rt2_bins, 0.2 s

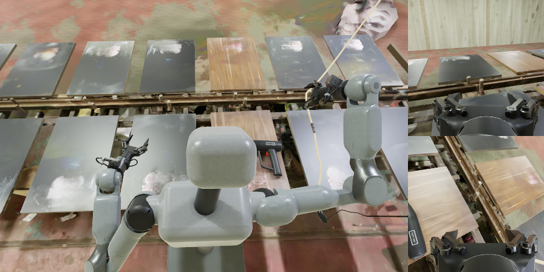R 518 -483 373, 57 27 -78, 79 -44 42, 89. L 417 326 199, 93 -27 -25, -28 -96 -1, 89. Camera -191 5 1171, 53 -1 -85, -3 -100 0

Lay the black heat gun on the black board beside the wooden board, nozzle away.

0 115 156 92 112 147 141 0 128 128 128 128 128 128 0
